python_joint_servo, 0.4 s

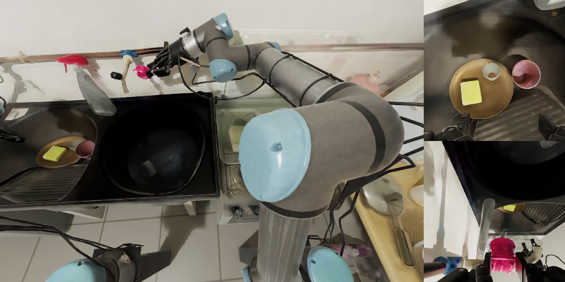R joints 102 -59 77 -127 -32 -68, 649 187 305, 0 87 -50, -100 0 0, 35. L joints 124 -71 99 -126 -101 -126, 468 731 136, 22 -8 -97, -34 -94 0, 88. Camera 77 -2 745, 50 -5 -86, -5 -100 3
right.servo_j([1.773, -1.028, 1.338, -2.214, -0.562, -1.183])
right.gripper.move(0.035)
left.servo_j([2.171, -1.233, 1.721, -2.204, -1.763, -2.206])
left.gripper.move(0.088)

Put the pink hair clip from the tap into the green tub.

right.servo_j([1.767, -1.037, 1.346, -2.206, -0.559, -1.192])
right.gripper.move(0.000)
